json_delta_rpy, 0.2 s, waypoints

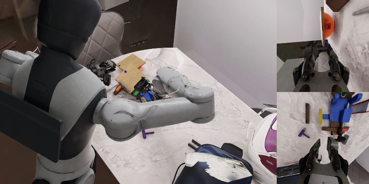R 418 -176 127, 17 24 -96, 98 -13 14, 23. L 602 200 62, 86 -49 -10, -8 6 -100, 28. Camera -613 -669 1398, 60 35 -72, 50 -87 0

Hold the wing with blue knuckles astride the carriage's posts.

{"right": {"position": {"x": 0.0, "y": 0.1, "z": -0.1}, "rotation": {"roll": 0.0, "pitch": 0.1, "yaw": 0.0}, "grip": 0.20}, "left": {"position": {"x": 3.6, "y": -3.5, "z": -2.5}, "rotation": {"roll": 0.0, "pitch": 0.1, "yaw": -0.1}, "grip": 0.22}}
